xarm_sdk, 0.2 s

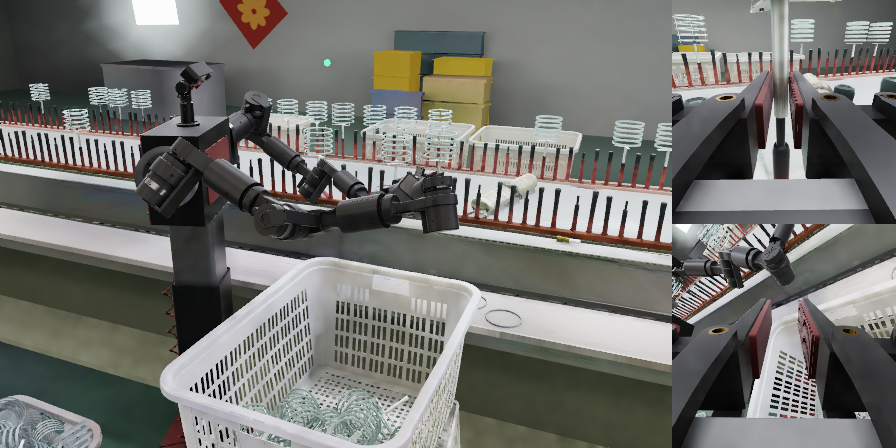R 566 -293 447, -19 88 -43, 77 -13 -62, 21. L 709 357 353, 57 82 0, 82 -57 0, 12. Camera 551 -1715 915, -9 93 -34, 99 10 0
right.set_servo_cartesian([566.3, -292.7, 446.8, -124.6, -41.3, 36.8])
right.set_gripper_position(209)
left.set_servo_cartesian([709.4, 357.3, 353.0, 155.9, -89.9, 79.2])
left.set_gripper_position(123)

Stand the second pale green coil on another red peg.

right.set_servo_cartesian([566.4, -292.9, 447.1, -124.6, -41.3, 36.7])
right.set_gripper_position(225)
left.set_servo_cartesian([709.4, 356.7, 351.3, 85.5, -89.9, 149.9])
left.set_gripper_position(0)
